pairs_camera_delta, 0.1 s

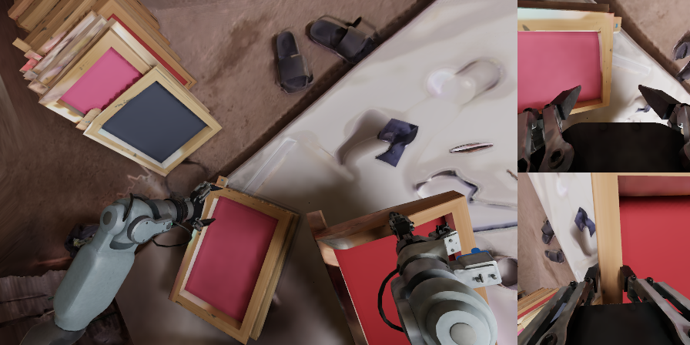R 315 111 639, 21 -26 94, 39 91 17, 32. L -122 95 834, 53 -2 85, 25 -95 -18, 98. Camera 951, -31 -18 -93

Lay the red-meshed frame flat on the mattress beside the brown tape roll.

R: position x=+8 y=-7 z=+36 rotation rx=-5.4 ry=+1.8 rz=+1.4 grip=-32 | L: position x=+5 y=+4 z=+7 rotation rx=-1.2 ry=+0.2 rz=+0.9 grip=+1
